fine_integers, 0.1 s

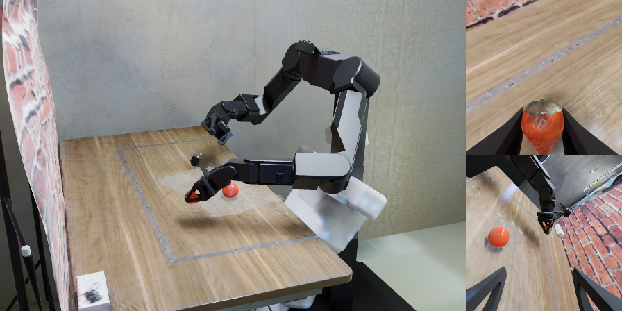R 401 -107 183, 29 95 -13, 65 -9 76, 74. L 594 209 92, 70 -37 -61, -54 -83 -12, 38. Camera 984 1688 792, -32 -88 -34, -94 34 0
40105,-10720,18253,-10461,-19138,-18747,7381,59448,20885,9241,25582,-8368,13089,3812

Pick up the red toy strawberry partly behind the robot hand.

40678,-11478,17902,-12235,-17205,-17539,7522,55854,17799,11772,23556,-11066,14737,0
